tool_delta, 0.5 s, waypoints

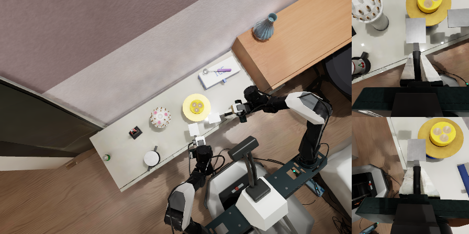R 259 1294 203, -75 64 -18, -23 1 97, 16. L 102 1274 58, -14 76 64, 98 1 21, 16. Camera 1418, 0 99 15, 100 0 0

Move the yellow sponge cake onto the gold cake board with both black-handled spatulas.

R428515478503500497484 L472430476500500500484
